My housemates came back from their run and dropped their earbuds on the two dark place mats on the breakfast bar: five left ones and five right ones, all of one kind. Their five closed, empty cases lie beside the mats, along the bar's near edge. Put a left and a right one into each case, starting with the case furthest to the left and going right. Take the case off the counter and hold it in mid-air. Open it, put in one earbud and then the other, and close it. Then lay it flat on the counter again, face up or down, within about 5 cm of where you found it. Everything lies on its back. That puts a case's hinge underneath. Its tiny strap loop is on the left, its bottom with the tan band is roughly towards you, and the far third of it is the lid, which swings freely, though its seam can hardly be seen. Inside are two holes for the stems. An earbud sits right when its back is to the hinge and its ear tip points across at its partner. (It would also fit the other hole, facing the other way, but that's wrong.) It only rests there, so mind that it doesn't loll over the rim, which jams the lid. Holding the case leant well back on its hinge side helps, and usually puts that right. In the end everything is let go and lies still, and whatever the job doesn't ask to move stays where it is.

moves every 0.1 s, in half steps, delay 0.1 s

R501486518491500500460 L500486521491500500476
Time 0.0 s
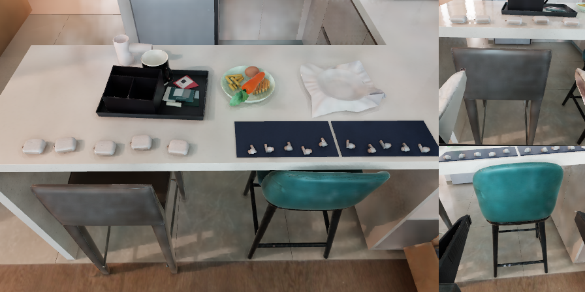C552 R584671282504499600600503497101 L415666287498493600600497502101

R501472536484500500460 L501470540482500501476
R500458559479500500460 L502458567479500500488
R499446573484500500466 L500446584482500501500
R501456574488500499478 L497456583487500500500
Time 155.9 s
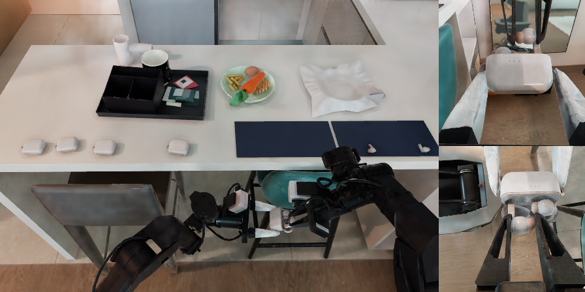C552 R544674331441581503510504599023 L539679335599494490490498401059

R493508495
R495510491
R495508491
R491508496
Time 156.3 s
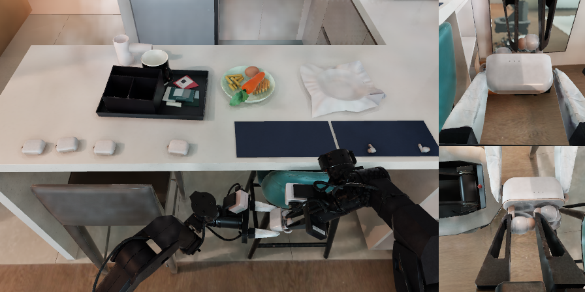C552 R543676331441581504510503599023 L539679335599494490489497401059

R487508500
R485510501
R489508501 L500496500
R493506499 L501494497
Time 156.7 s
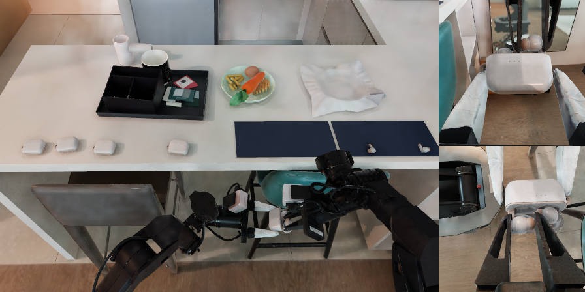C552 R542676331441581504511502599023 L539680335599494490490497401059

R495506498 L503494496
R495506498 L501494497
R495506498 L501494497
R496506500 L501496497
R496506500 L502494499
R497504499 L502494499
R514492501 L502496499
R532478505 L502496499
R528482505
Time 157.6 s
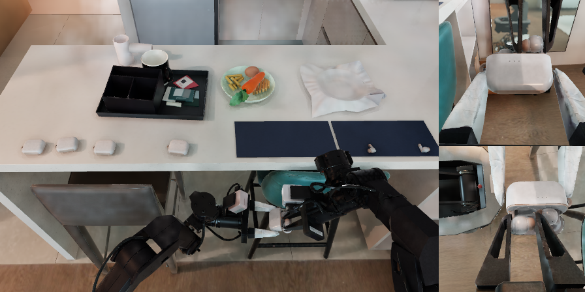C552 R542675331441581503509503600023 L539679335599494489489498401059

R517492507 L497506504
R508498502 L495516507
R507500501 L495516507
R506500499 L497514504
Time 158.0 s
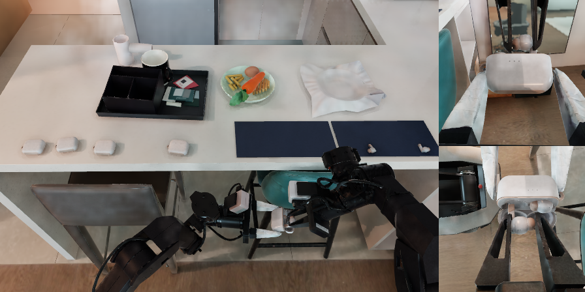C552 R544674331440580503509503600023 L540677334599492489489499401059

R504498500 L497510504
R504496500 L497508504
R503498501 L497506504
hold
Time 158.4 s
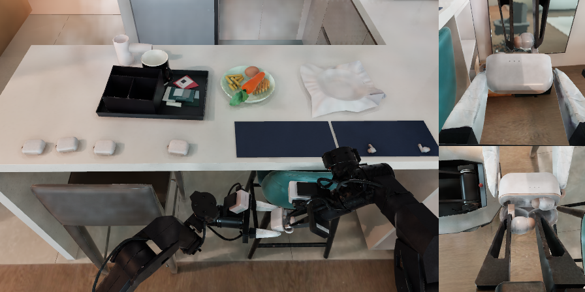C552 R545674331441581503510504599023 L540678334599493489489499401059

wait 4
R495496496502502499490
R492492493504502498490
R489494492
R485500494
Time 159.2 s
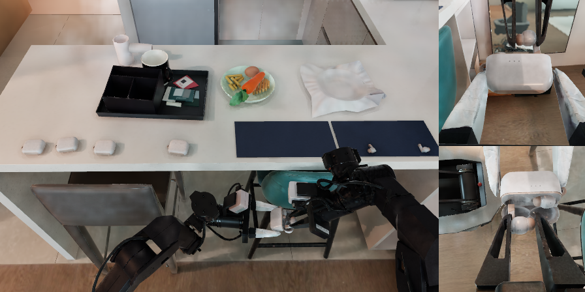C552 R544674331442581504511503599023 L539678335599493489489498401059

R491510491
R492512489
R494508489
R491506496
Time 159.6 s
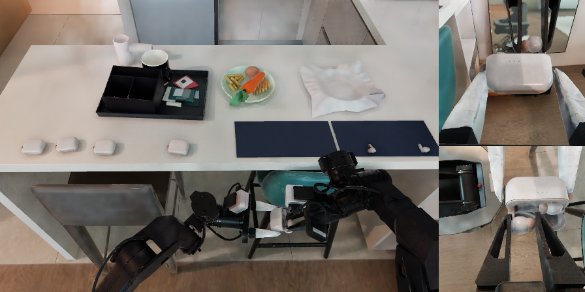C552 R543675330442581505511502599023 L539678335599493489489498401059

R488506499
R486508499
R490506499
R495504498
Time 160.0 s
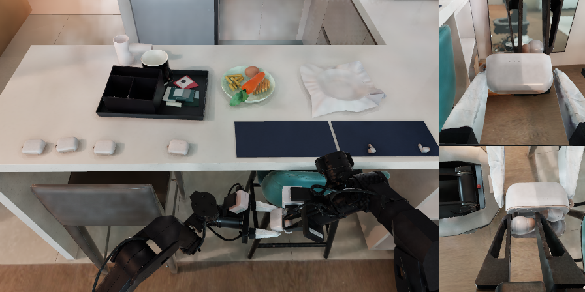C552 R541676330442581505511501599023 L539678334599493489489498401059

hold
hold
hold
hold
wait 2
